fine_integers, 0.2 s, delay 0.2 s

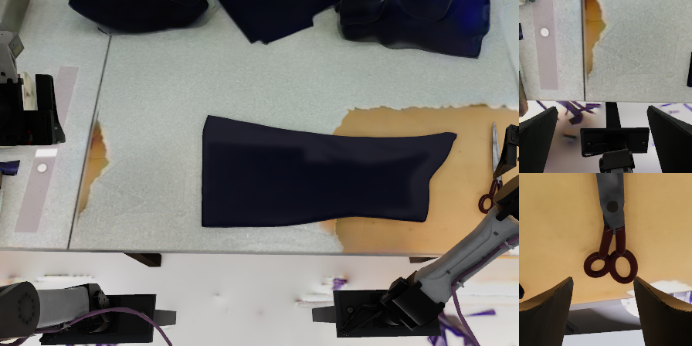R 288 -622 72, -1 2 -100, -32 -95 -2, 60. L 274 350 309, 48 -1 -88, 0 -100 1, 87. Camera -10 8 852, 37 -4 -93, -2 -100 4
28768,-62151,7234,-30792,5016,212,5984,27360,35019,30919,30334,55,7784,8700

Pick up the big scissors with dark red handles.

28941,-63049,7303,-30896,4890,143,5874,27361,35018,30922,30333,54,7786,8700
